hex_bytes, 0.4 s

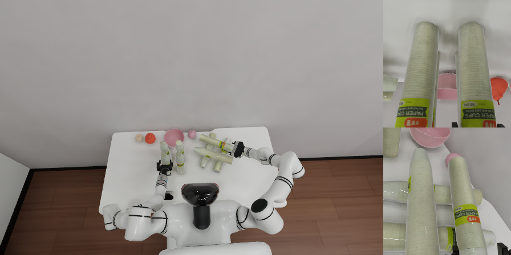R 251 1277 620, -36 77 53, 39 -39 83, 59. L -184 1217 498, -1 47 88, -100 -1 -1, 59. Camera 1406, -1 85 52, 100 2 0

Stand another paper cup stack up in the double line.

7FA80D9D285886C833000814800803801809801000
